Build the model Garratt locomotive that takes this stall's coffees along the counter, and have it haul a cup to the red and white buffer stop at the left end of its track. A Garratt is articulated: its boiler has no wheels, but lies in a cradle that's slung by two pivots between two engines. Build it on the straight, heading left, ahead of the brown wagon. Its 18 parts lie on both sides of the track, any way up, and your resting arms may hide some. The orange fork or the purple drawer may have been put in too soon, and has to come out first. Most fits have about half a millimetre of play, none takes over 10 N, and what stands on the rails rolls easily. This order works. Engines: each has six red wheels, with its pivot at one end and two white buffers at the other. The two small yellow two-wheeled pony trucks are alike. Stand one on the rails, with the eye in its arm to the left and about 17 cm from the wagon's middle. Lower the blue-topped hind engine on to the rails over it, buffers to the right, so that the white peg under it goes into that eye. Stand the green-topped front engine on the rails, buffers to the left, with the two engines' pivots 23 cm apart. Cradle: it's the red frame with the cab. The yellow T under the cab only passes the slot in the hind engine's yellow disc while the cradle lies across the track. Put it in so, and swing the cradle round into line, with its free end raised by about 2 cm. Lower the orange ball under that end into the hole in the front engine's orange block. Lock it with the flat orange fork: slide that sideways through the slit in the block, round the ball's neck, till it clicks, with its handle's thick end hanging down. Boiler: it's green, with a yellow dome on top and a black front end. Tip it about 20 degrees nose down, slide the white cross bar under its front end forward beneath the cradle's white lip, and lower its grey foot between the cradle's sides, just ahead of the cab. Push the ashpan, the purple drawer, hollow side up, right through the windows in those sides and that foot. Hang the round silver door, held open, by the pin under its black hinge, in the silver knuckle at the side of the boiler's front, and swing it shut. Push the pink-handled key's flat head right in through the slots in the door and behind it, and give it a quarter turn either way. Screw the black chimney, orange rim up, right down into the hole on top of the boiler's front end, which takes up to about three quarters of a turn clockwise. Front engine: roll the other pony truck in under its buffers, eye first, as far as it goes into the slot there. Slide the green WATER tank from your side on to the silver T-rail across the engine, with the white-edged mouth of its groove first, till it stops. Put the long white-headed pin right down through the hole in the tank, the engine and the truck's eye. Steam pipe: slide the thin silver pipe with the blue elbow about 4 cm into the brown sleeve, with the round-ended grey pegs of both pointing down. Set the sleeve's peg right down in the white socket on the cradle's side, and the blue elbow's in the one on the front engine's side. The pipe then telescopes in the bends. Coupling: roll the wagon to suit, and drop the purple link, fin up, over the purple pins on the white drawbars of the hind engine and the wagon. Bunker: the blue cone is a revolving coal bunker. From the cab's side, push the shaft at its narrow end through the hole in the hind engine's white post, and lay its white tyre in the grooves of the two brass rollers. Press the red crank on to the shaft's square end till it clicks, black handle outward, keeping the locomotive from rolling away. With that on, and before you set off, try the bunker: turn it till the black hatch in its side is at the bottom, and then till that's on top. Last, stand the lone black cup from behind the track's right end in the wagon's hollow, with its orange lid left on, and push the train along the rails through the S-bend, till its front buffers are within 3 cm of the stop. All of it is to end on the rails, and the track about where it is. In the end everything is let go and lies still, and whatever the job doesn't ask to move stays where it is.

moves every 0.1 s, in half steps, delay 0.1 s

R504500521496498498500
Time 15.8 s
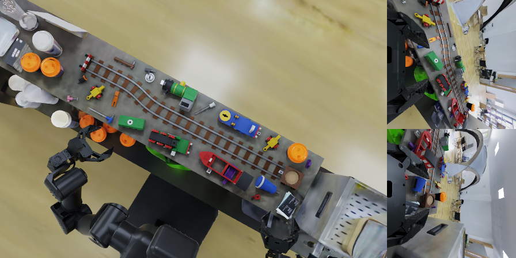C585 R592817197528527592596498471095e522839095 L413823276566560546559497419095e373831187

R508498541492494497500
R513492568489490493500
R517488582487488491500e637482535
R516486594485486490500e646470548
R518486594483486490500
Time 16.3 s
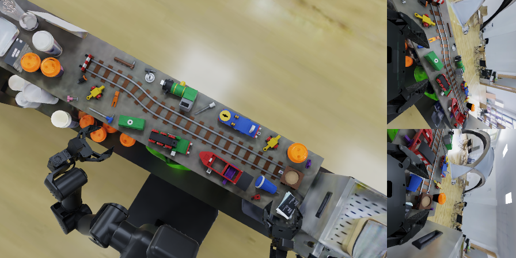C585 R595818210524535591597493477095e542837101 L413823276566560546559497419095e373831187

R519482603481486488500
R521480609481486488500
R522472617479484488500
R525466621477482486500e620390597
R523428601474480483500e619350595
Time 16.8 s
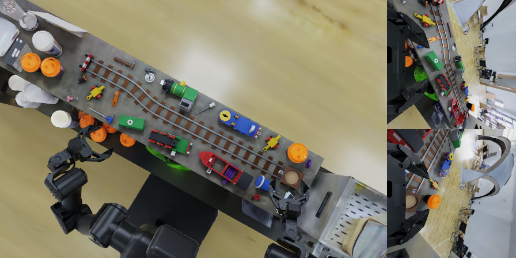C585 R599817236516550585598483492095e572822121 L413823276566560546559497419095e373831187

R526396575470480481500
R497388530466476476495
R467406490457472473495
R448432462453470473490
R441454447449468470492e509296507
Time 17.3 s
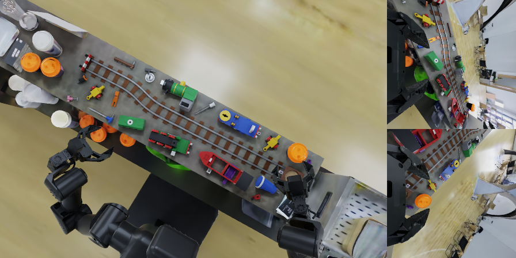C585 R593802247506574567593471523090e591781138 L413823276566560546559497419095e373831187

R434468441445468470488e490308515
R426476436443466468491e473322527
R422478437445462466489e461336530
R422478441449458464492e449352529
R431480452463454468488
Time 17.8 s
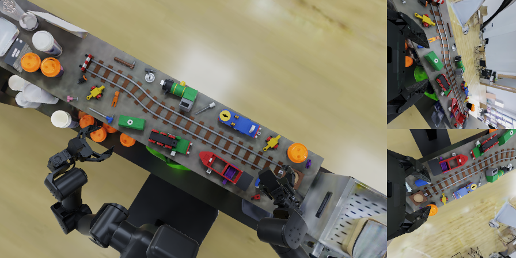C585 R576800235507593536577472558077e589750142 L413823276566560546559497419095e373831187

R436484461473452473491
R440492463480450478486
R441494466486446480490
R445496466490446483486
R449498468492446485490
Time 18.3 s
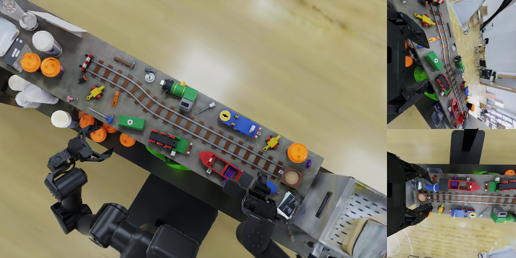C585 R557798224514597521531476592059e581733140 L413823276566560546559497419095e373831187

R449498468491444487487
R449498468491444487491
R449500468493444487487
R447504468493444487490
R451518471493446487487
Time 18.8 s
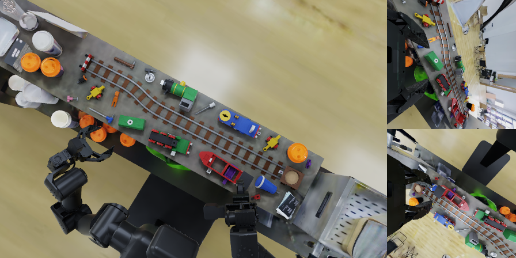C585 R545798218514597521484481597044e582732135 L413823276566560546559497419095e373831187

R456530475493446487491e513524505
R468566480491446489493e520540516
R475598485489448491500
R487622487489456493500
R495628489491460493500
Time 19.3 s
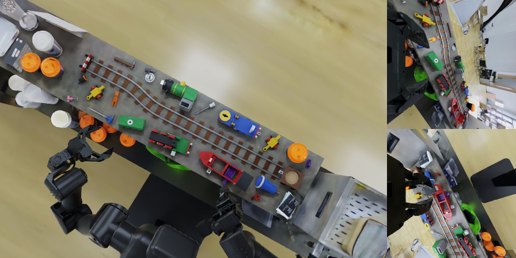C585 R536812214515596523439490579033e585738137 L413823276566560546559497419095e373831187

R497626488489466493500
R497620490489468493500e516558542
R493606505492474495500e511556551
R490600517492482499500
R489574523494486499500
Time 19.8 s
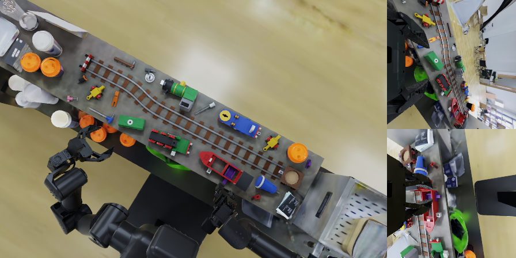C585 R536839216515596523419498559033e588749146 L413823276566560546559497419095e373831187

R492556521494490497500
R495528512
R498512502e501512508
Re504510498
hold
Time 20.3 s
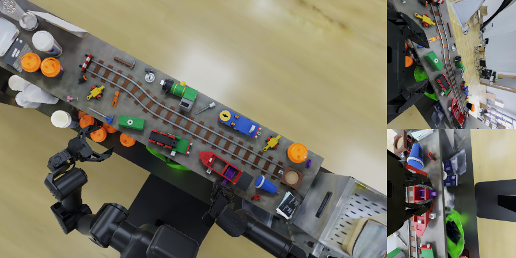C585 R534849219515597521416501554033e586753154 L413823276566560546559497419095e373831187

hold
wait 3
R502514500500502502500
R504524500498502504500
R504528496
R502518496
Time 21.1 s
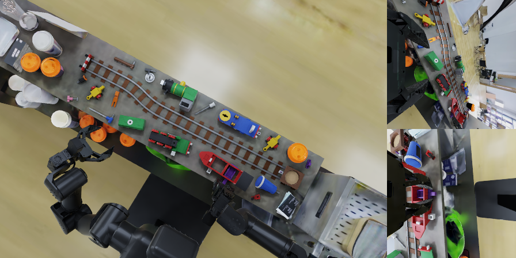C585 R535851219513597521416500555033e587755154 L413823276566560546559497419095e373831187

R500514498
R500514502
R502516502
R500516500
R500516500
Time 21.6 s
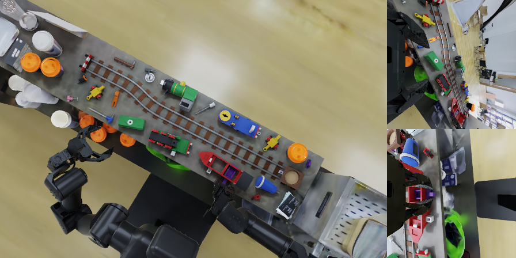C585 R536855220513597520416500555033e587756155 L413823276566560546559497419095e373831187

R500516500
R500510500498500500467
R498506500498500500467
R498502500500498500475
R498502498500500500487
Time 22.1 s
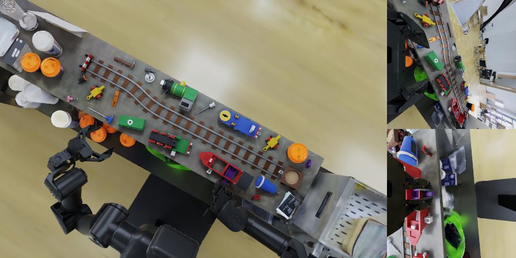C585 R536856220513597520416500555014e587757156 L413823276566560546559497419095e373831187

R498502498500500502487
R498502498498500502486
hold
hold
R498502498
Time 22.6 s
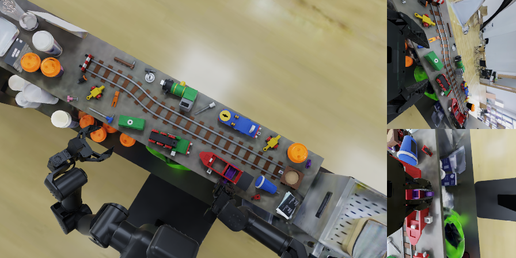C585 R536856220513597520416500555014e587757156 L413823276566560546559497419095e373831187

R498502498
R498502498
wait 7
R495502491
R492502485
R483502470
R476502461
R474502459
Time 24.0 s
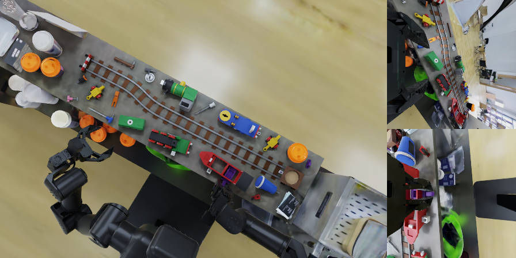C585 R533856217513597520416500555014e587757156 L413823276566560546559497419095e373831187

R474500459
R478500463
R481500470
R486498478e504518496
R491498487e505516494
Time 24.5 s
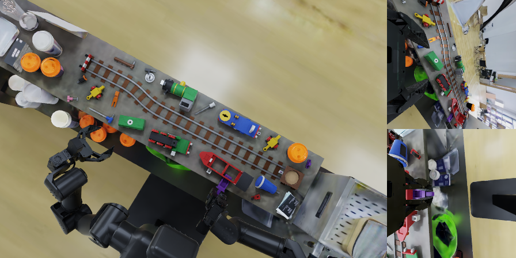C585 R528857207513597519416501554014e587759156 L413823276566560546559497419095e373831187

R491498491
R493498491
R493496491
R493496493
R494496495
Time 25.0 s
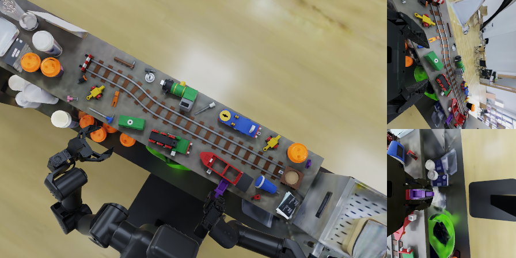C585 R526857205512598518416500555014e588761155 L413823276566560546559497419095e373831187

R493498493
R494496495
R498496500
R502496504e502508496
R501496506
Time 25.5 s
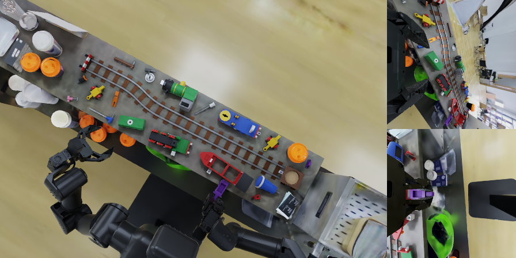C585 R525857202513598518416501555014e588761156 L413823276566560546559497419095e373831187

R499496508
R501494508
R503494508
R503494508
R503494508
R503494508
R501494508
R501496506
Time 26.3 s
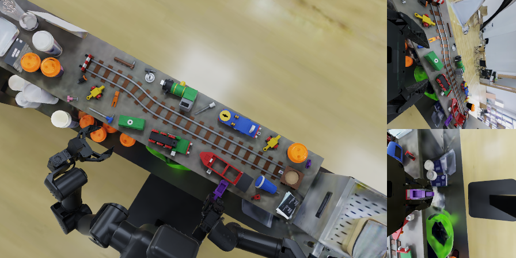C585 R525857203513597519416500555014e588762155 L413823276566560546559497419095e373831187

R502498504
R500498504
R500498504
R500498504
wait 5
R497484492
R492468485
R482448480502498500490
R478436480502496500490
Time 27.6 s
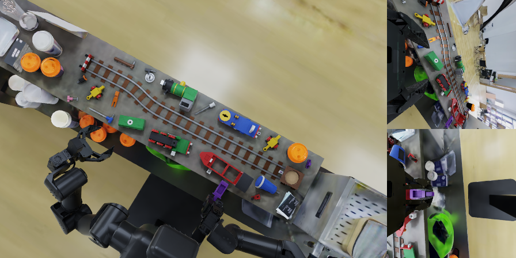C585 R523851200513597518416501555014e587760156 L413823276566560546559497419095e373831187

R463432506500490500490
R452432535500486502490e482484540
R435456559502484502490e468498573
R425484564500486502490
R419500560498486502490
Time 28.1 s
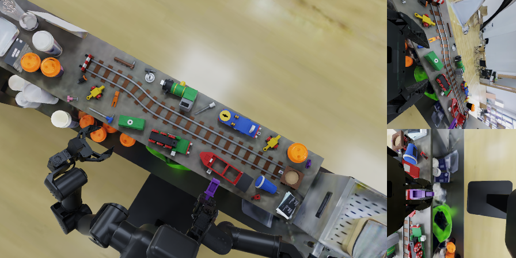C585 R512839207510598519412500547014e583757163 L413823276566560546559497419095e373831187

R419500560498486502490
R424510554498484502490
R430520551498486502490e447528567
R443534544498488502490e456536554
R452544539496488502490
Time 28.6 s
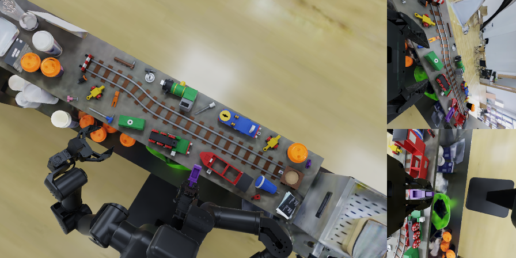C585 R495842221507598519407500537014e571759182 L413823276566560546559497419095e373831187

R482546534496492502490
R509546533
R521540526498498500490
R520534522
R513518513e506524497
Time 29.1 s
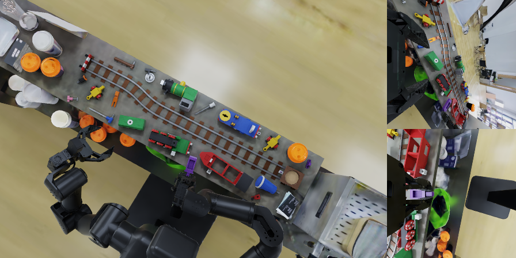C585 R493851229506598517405500531014e566765187 L413823276566560546559497419095e373831187

R506508503e506520497
R498504498
R502500500
hold
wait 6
R501506508
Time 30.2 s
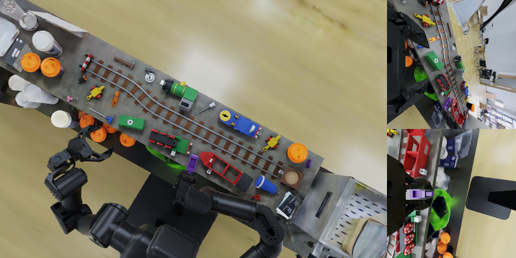C585 R494853230506598517405500531014e567767187 L413823276566560546559497419095e373831187

R505512513498500502490
R505512513
R503512508496502502490
R501512506
R501512506496502500490e498520504
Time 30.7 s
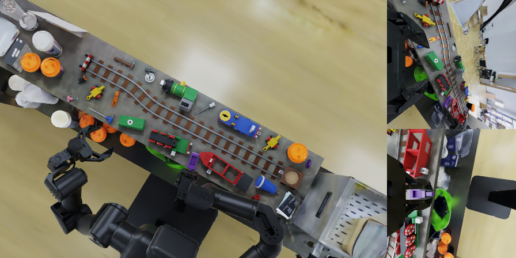C585 R495855234505599516405499532014e567769187 L413823276566560546559497419095e373831187

R501512506e498522502
R497508506498500502490
R498508502
R498510500
R498508498
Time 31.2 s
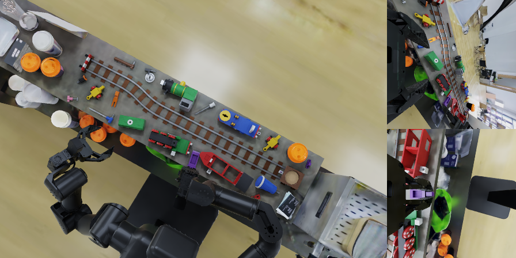C585 R495857235505599514405500532014e567771187 L413823276566560546559497419095e373831187

R500506498
hold
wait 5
R500502498500500500514
R500500500
R500500500500500500511
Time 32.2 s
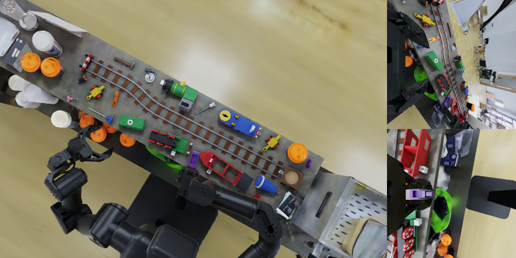C585 R496857235505599514405500532018e567772187 L413823276566560546559497419095e373831187

R500498500500500500505
hold
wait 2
R498490498
R498482498
R498470498
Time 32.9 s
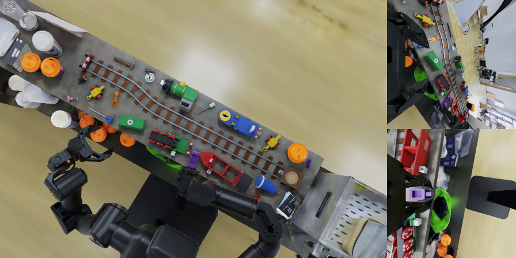C585 R495856234505599514405500532025e567771187 L413823276566560546559497419095e373831187

R500462496e509498493
R500466498e509500493
R498476498
R500488498
R500494500
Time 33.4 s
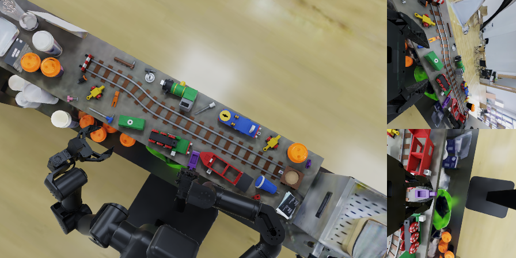C585 R495850233505599514405500532025e568770186 L413823276566560546559497419095e373831187

hold
hold
R517488506502502498500
R535478512502504498500
R556466520504508498500
R569460528506510499500
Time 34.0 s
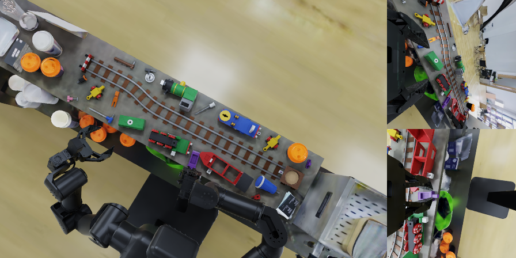C585 R499847234505599515406500533025e570768184 L413823276566560546559497419095e373831187

R577458530506510497500
R581458531506512497500
R595464536507516495500
R610468542509518495500
R620478543511520493500
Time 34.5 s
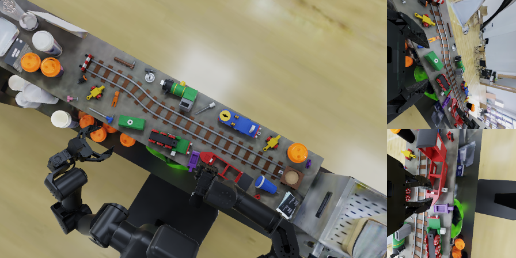C585 R519838242510598519409501542025e577764175 L413823276566560546559497419095e373831187

R624488543511522493500
R615498538509520495500e524516464
R607500536509518495500e519520470
R595504530508518497500
R589502530508516497500
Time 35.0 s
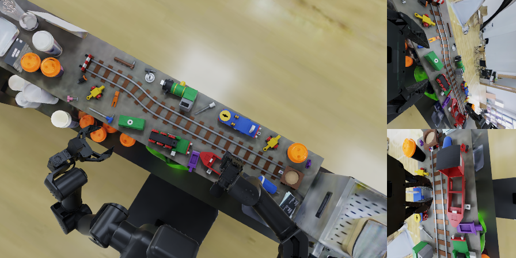C585 R548835253519595526418501557025e583765167 L413823276566560546559497419095e373831187

R601502533509518495500
R615506536509520493500
R619512537509520493500
R613520534509518495500
R603530529506516497500e500528502
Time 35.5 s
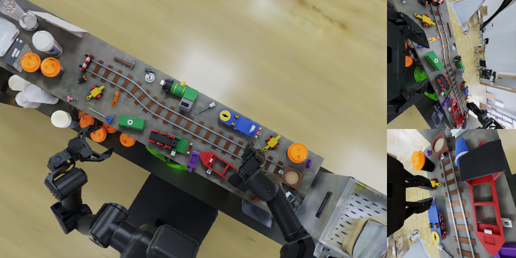C585 R572836262527591530426500567025e585766164 L413823276566560546559497419095e373831187

R598536527504514496500e497532508
R584542527504512498500
R576540526504510498500
R560534519502508498500
R547528513500506498500
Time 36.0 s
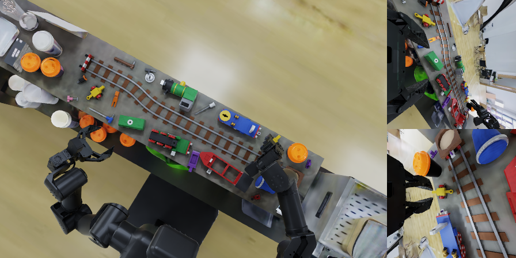C585 R594844269533589532434498575025e584771166 L413823276566560546559497419095e373831187

R521516508
R508508503
R500504500
R500504498
R500504498
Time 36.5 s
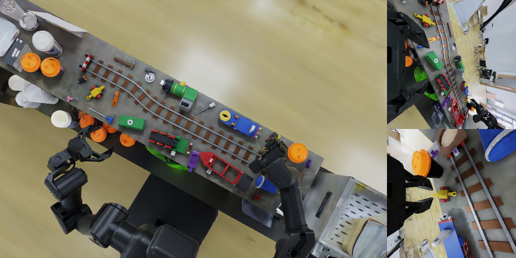C585 R598846270534589531435498576025e583772168 L413823276566560546559497419095e373831187

R500504498
R502504498
R502504498
R502502498
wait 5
R506514503
R509524507
R507530507498498500500
R503526508
R501520506498498500500
R500512504
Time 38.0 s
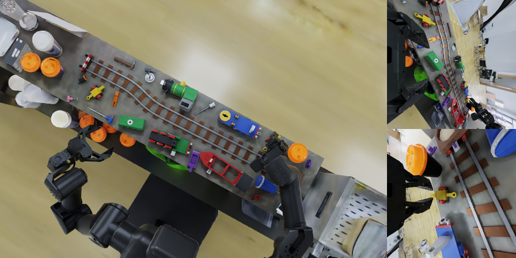C585 R600851271534589531434499575025e582774170 L413823276566560546559497419095e373831187

R500510504
R501510506
R499514506498498500500
R500514504
R500512504
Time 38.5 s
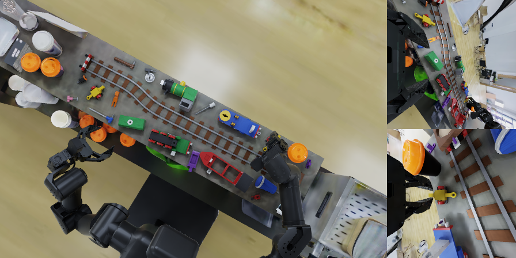C585 R601854272534589530434500575025e580775172 L413823276566560546559497419095e373831187

R500508502500498500474
R498504502500498500474
R498502502498500500481
R498502502498500500488
R498500502500500500488
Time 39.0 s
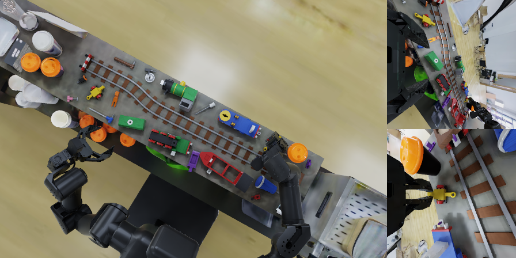C585 R602855273534589530433500574012e580775173 L413823276566560546559497419095e373831187

R498500500500500500488
hold
hold
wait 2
R498490496500506502490
R499480494500512504490
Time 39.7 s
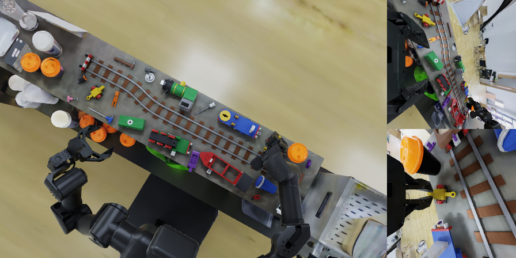C585 R601855272534589529434501575012e580775173 L413823276566560546559497419095e373831187

R499466494502518504490
R499458494502522504490
R494470485502524504490
R494482477502524504490
R491494471501524506490
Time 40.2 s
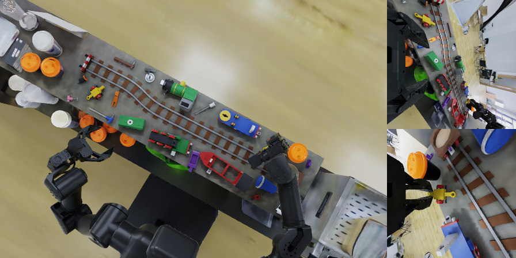C585 R601849269536590523449499586012e581774171 L413823276566560546559497419095e373831187

R493496471499524506490
R491496471499522506490
R493496473502522504490
R493498469502524504490
R491500469499524506490
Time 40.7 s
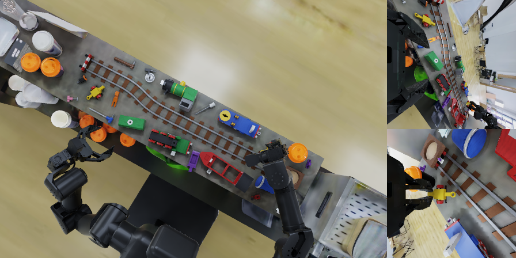C585 R600848261537592514469497595012e583776167 L413823276566560546559497419095e373831187

R491500469499524506490
R491500467501526506490
R490500465501526506490
R492500465499526506490
R492500465499528506490
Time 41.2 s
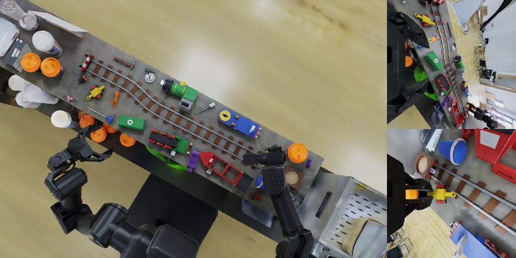C585 R598848252535594505492497600012e585777163 L413823276566560546559497419095e373831187

R492500463499530506490
R490500461499528506490
R490500463501528506490
R491500467501528506490
R493502469499526506490e502484496
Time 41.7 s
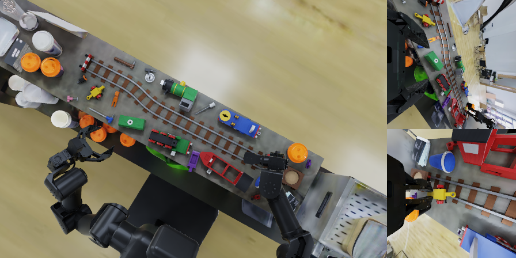C585 R596848241530595495522498598012e586778161 L413823276566560546559497419095e373831187

R493504473500522504490e502478498
R499498476500520500490
R498508482502520502490
R498518486500520504490
R495522487500516504490e497492508
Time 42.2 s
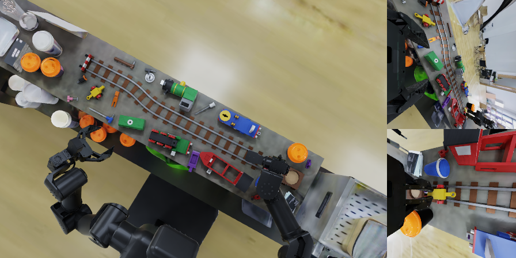C585 R595850235526596490539499592012e587777161 L413823276566560546559497419095e373831187

R495518491500514504490e497486510
R500504498500508500490
hold
R500498504
hold
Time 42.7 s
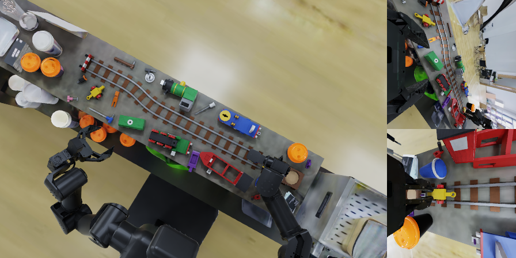C585 R595853233523597487547500588012e586776162 L413823276566560546559497419095e373831187

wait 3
R499504506500498500490
R499508508498496500490
R497510506
R498512502
R498514500e497488508
R498514498e497484508
